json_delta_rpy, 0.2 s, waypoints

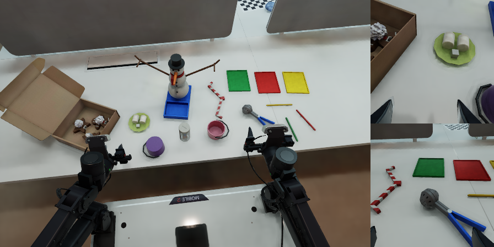R 239 -303 117, 97 -4 -22, -5 -100 -2, 88. L 236 251 110, 85 -9 -52, -5 -99 10, 58. Camera -101 5 824, 49 -3 -87, -11 -99 -2

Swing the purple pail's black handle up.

{"left": {"position": {"x": -1.6, "y": -23.9, "z": -13.6}, "rotation": {"roll": -3.2, "pitch": 9.0, "yaw": -2.1}, "grip": 0.46}}
